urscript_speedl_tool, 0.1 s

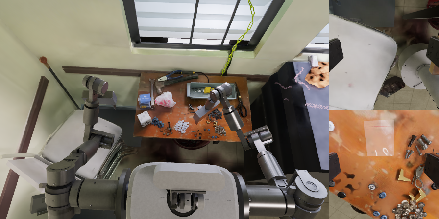R 245 1198 442, -3 100 -2, 78 3 63, 94. L -354 1103 481, 0 100 2, 100 0 -3, 94. Camera 1251, 0 92 39, 100 0 0

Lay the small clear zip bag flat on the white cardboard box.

speedl(in_tool([0.028, -0.019, 0.013, -0.05, -0.05, -0.08]), a=5) # right
rq_move(1) # right
speedl(in_tool([0.000, 0.000, 0.000, 0.00, 0.00, 0.00]), a=5) # left
rq_move(0) # left
